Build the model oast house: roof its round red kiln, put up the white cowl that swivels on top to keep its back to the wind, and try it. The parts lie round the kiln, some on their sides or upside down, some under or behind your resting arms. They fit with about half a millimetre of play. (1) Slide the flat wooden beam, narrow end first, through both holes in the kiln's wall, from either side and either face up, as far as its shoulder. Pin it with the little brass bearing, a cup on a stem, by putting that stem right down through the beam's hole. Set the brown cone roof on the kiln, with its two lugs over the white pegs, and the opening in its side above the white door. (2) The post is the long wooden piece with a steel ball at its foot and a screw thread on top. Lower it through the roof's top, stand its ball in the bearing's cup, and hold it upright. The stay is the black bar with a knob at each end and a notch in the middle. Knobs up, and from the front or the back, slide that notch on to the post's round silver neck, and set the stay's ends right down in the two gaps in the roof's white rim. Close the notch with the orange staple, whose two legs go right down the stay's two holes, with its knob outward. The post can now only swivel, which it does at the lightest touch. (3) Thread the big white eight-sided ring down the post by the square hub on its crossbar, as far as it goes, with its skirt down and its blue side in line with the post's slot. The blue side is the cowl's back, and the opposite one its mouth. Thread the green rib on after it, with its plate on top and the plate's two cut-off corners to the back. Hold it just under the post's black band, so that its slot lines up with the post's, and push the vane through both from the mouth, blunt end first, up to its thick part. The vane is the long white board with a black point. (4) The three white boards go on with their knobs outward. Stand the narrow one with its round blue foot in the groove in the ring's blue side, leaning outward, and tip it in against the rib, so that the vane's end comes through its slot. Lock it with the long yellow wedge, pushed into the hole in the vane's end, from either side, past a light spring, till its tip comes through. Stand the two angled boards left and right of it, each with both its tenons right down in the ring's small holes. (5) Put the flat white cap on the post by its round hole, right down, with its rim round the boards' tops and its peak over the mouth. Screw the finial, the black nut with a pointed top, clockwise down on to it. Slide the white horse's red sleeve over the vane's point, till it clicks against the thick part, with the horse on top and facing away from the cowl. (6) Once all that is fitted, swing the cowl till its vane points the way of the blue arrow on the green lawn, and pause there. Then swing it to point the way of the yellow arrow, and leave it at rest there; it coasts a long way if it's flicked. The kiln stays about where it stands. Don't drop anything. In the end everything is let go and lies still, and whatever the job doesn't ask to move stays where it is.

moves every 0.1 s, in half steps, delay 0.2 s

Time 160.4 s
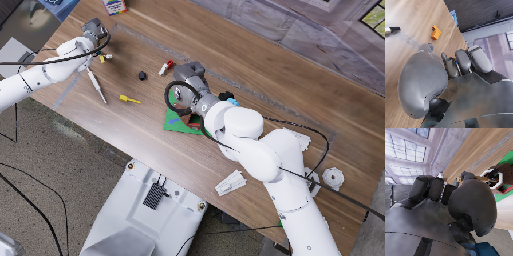C577 R502660321535564569587504452012e553623200 L395725392434568532543499590028e355648284

L499506504
L502504500
hold
hold
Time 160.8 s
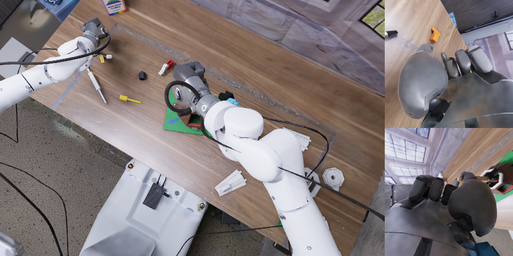C577 R502660321535564569587504452012e553623200 L394725393433566532544500590028e356649284

L484520509
L470536516
L460542515
L470534507
L478528505
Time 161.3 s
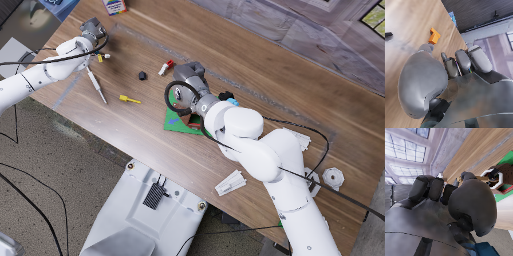C577 R502660321535564569587504452012e553623200 L390730396433566533544500590028e356649284

L482524506
L483522504
L485518503
L489516504
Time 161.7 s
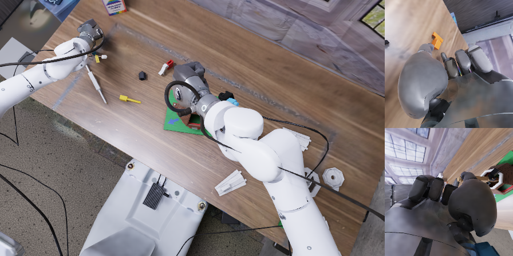C577 R502660321535564569587504452012e553623200 L386734397433566533544500590028e358650284

L491514502
L491512502
L491512504
L491510502
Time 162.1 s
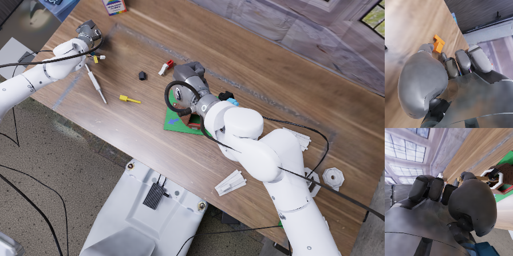C577 R502660321535564569587504452012e553623200 L384736398433566533544500590028e358651284

L496506501500500500470
L500504500500500500470
L500504498500500500490
L502502499500500500490
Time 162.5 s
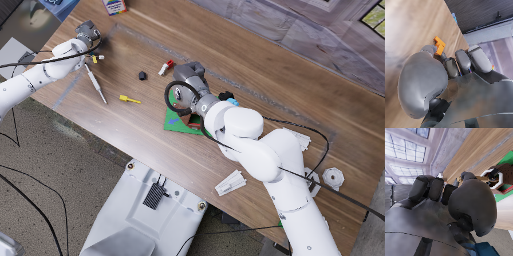C577 R502660321535564569587504452012e553623200 L383737399433566533544500590013e358651284

L502502499500500500490
L500504498
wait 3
L503474486500502500490
L506446475499504498490
L517446461499508496490
L526460451499512496490
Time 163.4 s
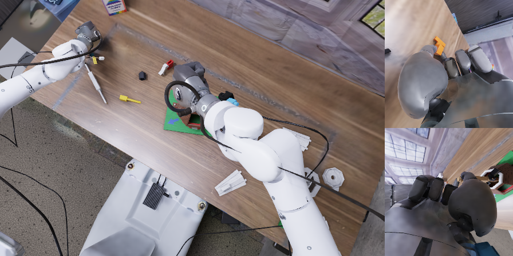C577 R502660321535564569587504452012e553623200 L384734395433567533545501589013e355649282

L531480435497514497490
L521488455499510498490
L525484463499510498490
L537480457497512497490
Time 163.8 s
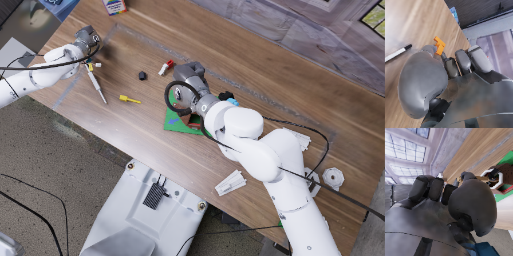C577 R502660321535564569587504452012e553623200 L389729385438569537552501586013e345645279

L547478449497514495490
L531484464499508498490
L531484464499508498490
L540480458499512498490
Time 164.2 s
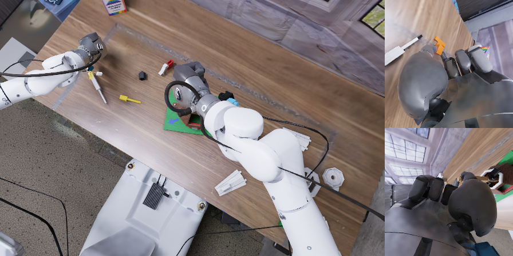C577 R502660321535564569587504452012e553623200 L396726376442571540558502581013e341642277

L550476452499514498490
L532484466499510498490
L534484469499510498490
L540480460499512498490e491502488
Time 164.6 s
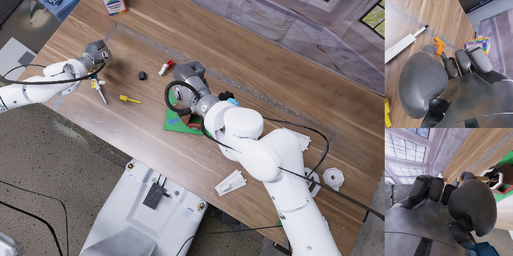C577 R502660321535564569587504452012e553623200 L405723368447573543564502576013e338641276

L552476451497514497490e491504488
L534482467499510498490
L536482469500510498490
L542480460499512498490
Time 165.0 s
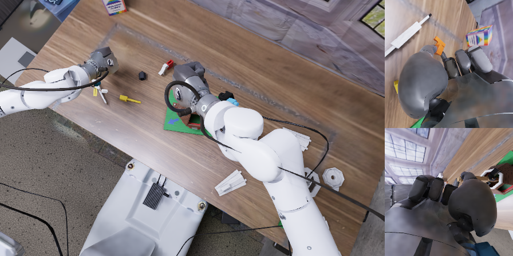C577 R502660321535564569587504452012e553623200 L412720360451574546570502571013e337641274

L554476451499516498490
L535480471500510498490
L535482471500510498490
L543478463498512500490e501514494
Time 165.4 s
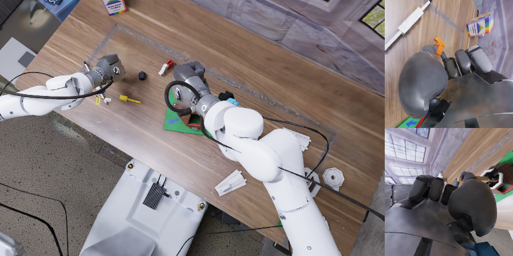C577 R502660321535564569587504452012e553623200 L421717352456576549576502565013e337641274

L554474453499516498490e503518495
L540480470501510496490
L535482471500510498490
L546480461500514500490
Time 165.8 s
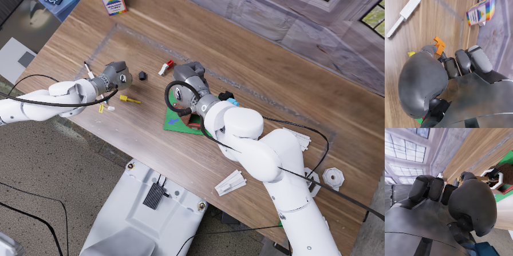C577 R502660321535564569587504452012e553623200 L429714345461577551581502558013e337643273

L558474454500516498490
L540480470500512498490
L539480472500512498490
L547478466500514500490
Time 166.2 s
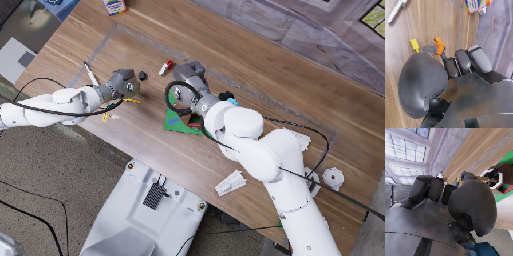C577 R502660321535564569587504452012e553623200 L438711336467577554586502550013e340645274

L560474454500516498490e521524505
L542480471500512498490e516518502
L541480473500512498490
L546478468500514498490
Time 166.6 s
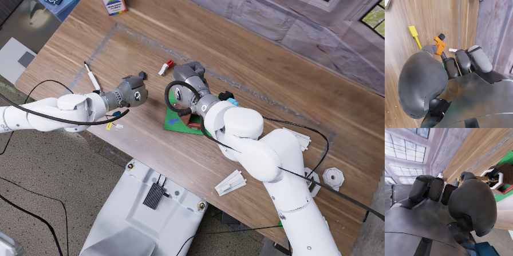C577 R502660321535564569587504452012e553623200 L447708329472577557591502542013e343648275

L561472459500518498490
L541480473500512498490
L543480473502512499490
L550478469502516500490
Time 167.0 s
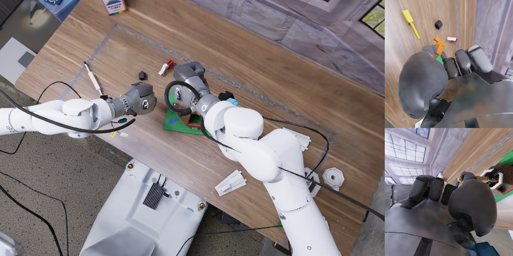C577 R502660321535564569587504452012e553623200 L455705323478578559594501534013e347650277

L563474457502518499490
L543480475502512499490
L543482473502514500490
L552480471502516500490
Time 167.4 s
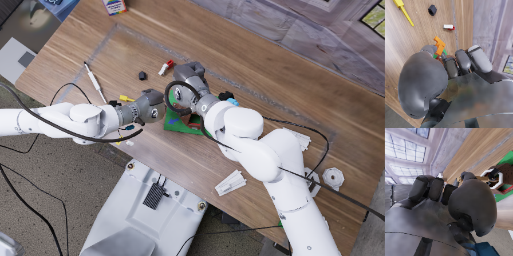C577 R502660321535564569587504452012e553623200 L465702316484577561597501525013e353653279

L564474463502520499490
L542482477502514499490
L544484479502514500490
L555482476502516500490
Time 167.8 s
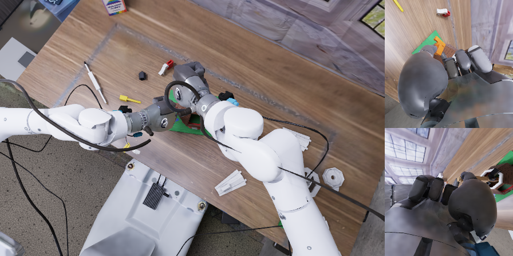C577 R502660321535564569587504452012e553623200 L475698309491577563599501513013e361655282

L567476468504520499490
L545482482504514499490
L546488488504514501490
L553488494504516501490
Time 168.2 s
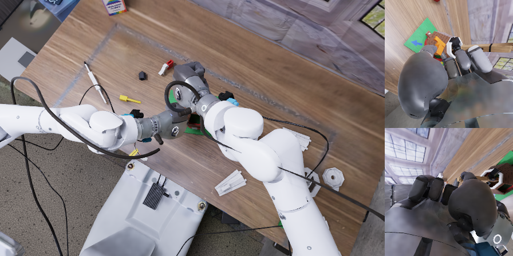C577 R502660321535564569587504452012e553623200 L485696304498576565600501502013e368656284

L558486491504516499490
L546488496504512499490
L531492497502508500490
L523494507502506500490
